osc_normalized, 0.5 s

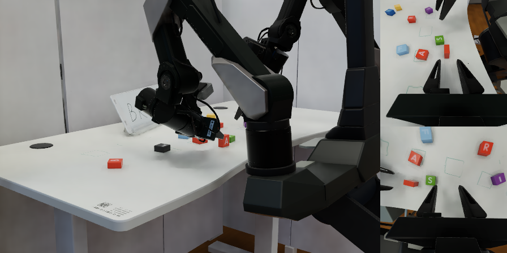R 267 -14 70, 49 12 -86, 25 -97 1, 54. L 246 148 40, 0 -90 -43, -100 0 0, 41. Camera -392 1036 283, 61 -77 -20, -78 -62 0

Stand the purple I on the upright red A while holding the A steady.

[0.144, -0.305, -0.025, -0.119, 0.387, 0.157, -0.11, 0.000, 0.000, 0.000, 0.000, 0.000, 0.000, 0.18]
